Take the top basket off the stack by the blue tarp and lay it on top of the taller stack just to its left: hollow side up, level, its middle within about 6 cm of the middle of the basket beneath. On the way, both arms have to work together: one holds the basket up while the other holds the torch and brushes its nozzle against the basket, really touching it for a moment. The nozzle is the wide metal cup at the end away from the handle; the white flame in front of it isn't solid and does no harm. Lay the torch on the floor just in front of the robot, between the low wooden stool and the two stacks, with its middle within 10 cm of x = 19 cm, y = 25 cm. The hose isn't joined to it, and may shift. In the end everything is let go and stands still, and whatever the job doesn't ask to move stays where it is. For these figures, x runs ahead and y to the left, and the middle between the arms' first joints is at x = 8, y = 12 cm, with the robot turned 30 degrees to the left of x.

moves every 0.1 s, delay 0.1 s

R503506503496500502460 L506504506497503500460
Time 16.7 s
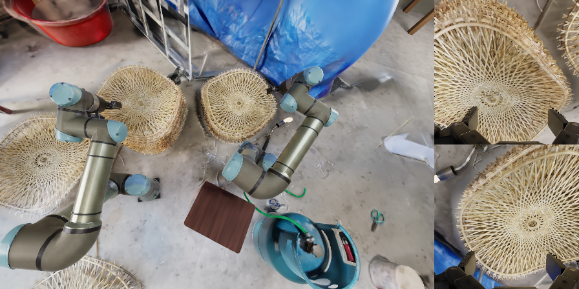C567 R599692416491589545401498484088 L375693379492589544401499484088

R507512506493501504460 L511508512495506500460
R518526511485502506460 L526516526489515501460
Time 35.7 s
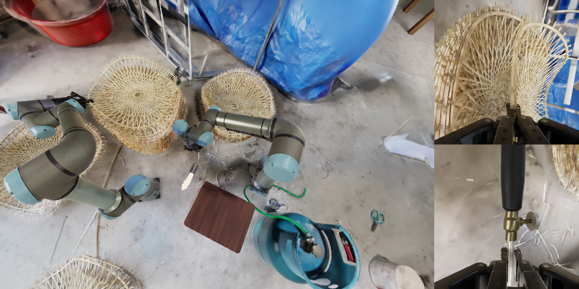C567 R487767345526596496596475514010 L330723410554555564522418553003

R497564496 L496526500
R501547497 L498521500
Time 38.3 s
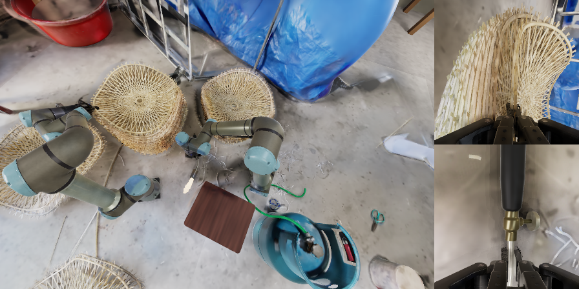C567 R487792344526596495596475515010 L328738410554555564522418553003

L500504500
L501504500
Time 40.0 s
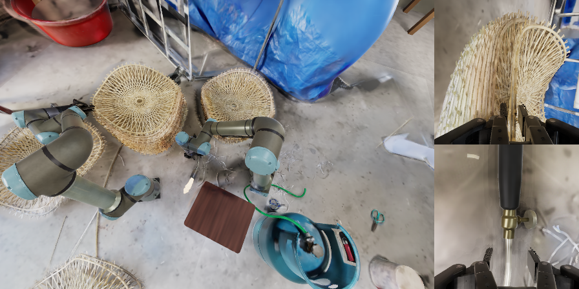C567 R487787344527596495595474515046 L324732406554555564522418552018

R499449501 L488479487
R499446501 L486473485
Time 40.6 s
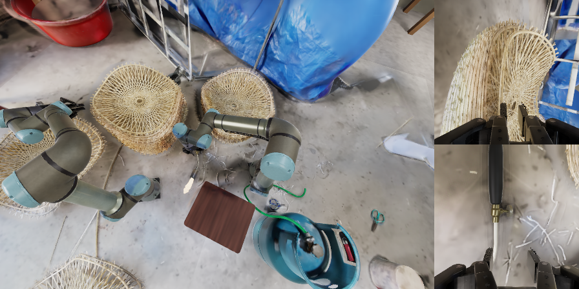C567 R487763344527596495595474515046 L318720400554555564522418552018

R499487501 L497492498
R499493500 L499496499
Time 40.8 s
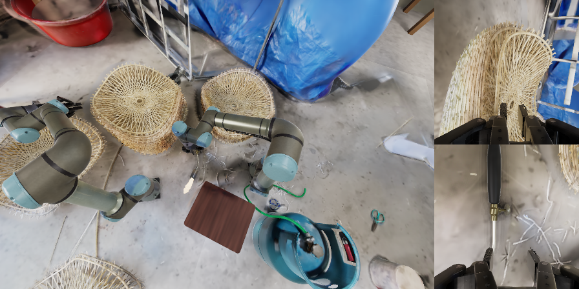C567 R487760344527596495595474515046 L317718400554555564522418552018

hold
hold
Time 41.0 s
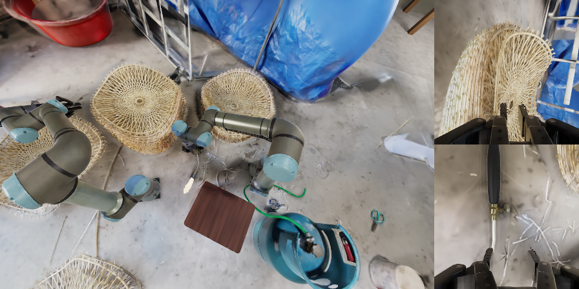C567 R486760344526596495596474515046 L317718400554555564522418552018

hold
hold
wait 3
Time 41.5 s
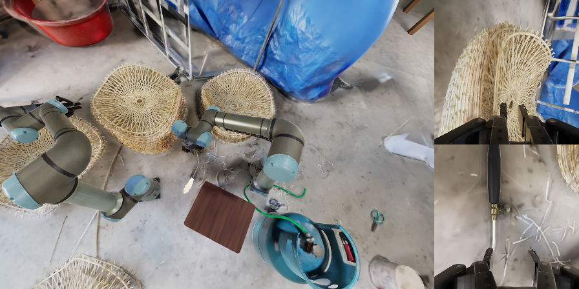C567 R486760344526596495596475515046 L317718400554555564522417552018

hold
hold
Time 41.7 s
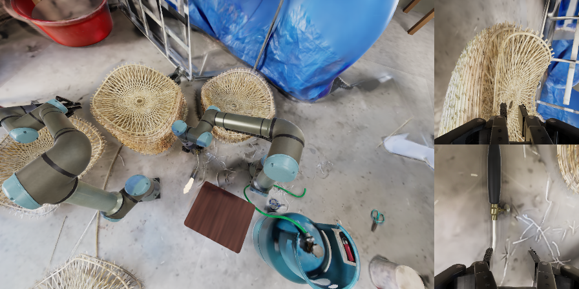C567 R486760344526596495596475515046 L317718400554555564522417552018

hold
hold
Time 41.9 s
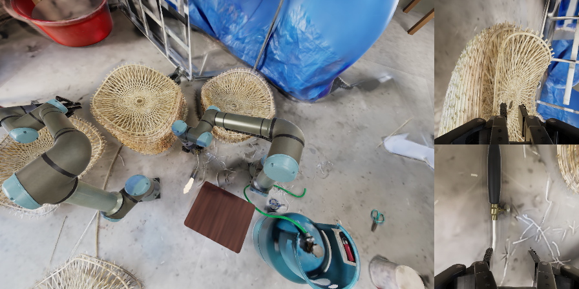C567 R486760344526596495596475515046 L317718400554555564522417552018

hold
hold
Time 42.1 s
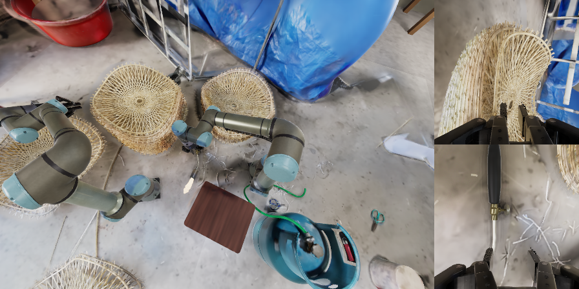C567 R486760344526596495596475515046 L317718400554555564522417552018

hold
hold
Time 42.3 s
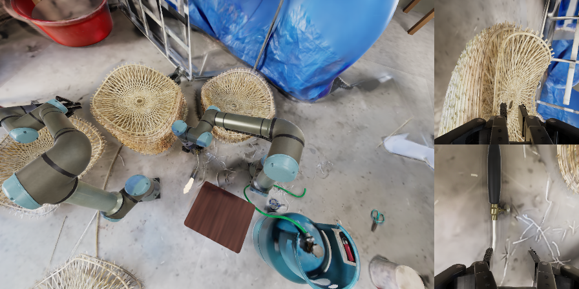C567 R486760344526596495596475515046 L317718400554555564522417552018

hold
hold
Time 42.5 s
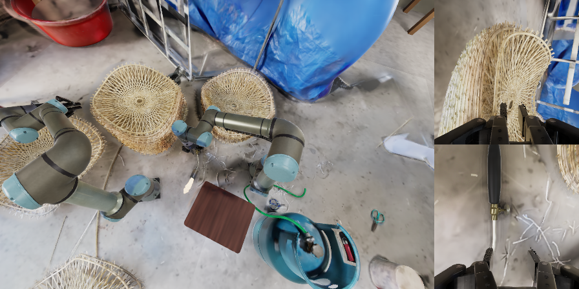C567 R486760344526596495596475515046 L317718400554555564522417552018

done
